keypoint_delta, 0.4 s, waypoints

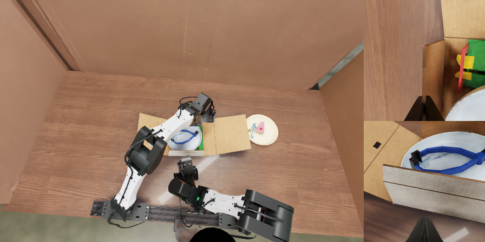R 20 844 202, -17 47 86, 98 -1 20, 0. L 85 846 445, 13 88 45, -1 45 -89, 3. Camera 932, 2 90 44, 100 -2 0

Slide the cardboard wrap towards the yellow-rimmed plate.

R499501500502500501502500501 L502500493500498502501503494
